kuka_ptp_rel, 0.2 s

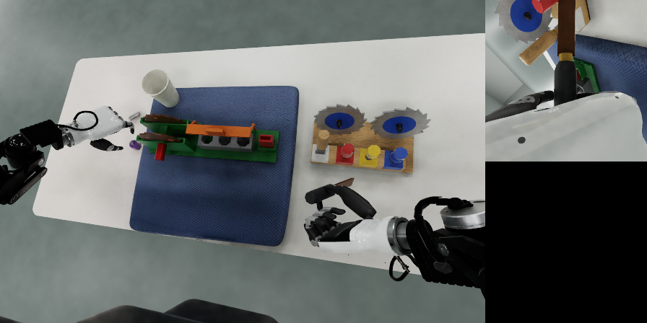R joints 110 -47 -63 109 123 -13 -33, 312 -163 183, 72 43 -54, -68 34 -65, 23, tips -36 123 221, -31 163 205, -40 120 159, -60 125 150, -80 130 142. L joints -59 53 11 -58 104 9 -25, 427 385 52, -12 -22 -97, 88 -47 0, 45, tips 36 112 226, 30 175 207, 41 123 159, 61 128 151, 82 135 145. Camera 228 -136 745, 22 23 -95, 14 -97 -20

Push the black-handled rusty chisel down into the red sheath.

R: PTP_REL {A1 -1.60, A2 0.01, A3 3.42, A4 1.73, A5 7.85, A6 3.11, A7 2.09}
R: GRIP(0.0)
L: GRIP(42.7)
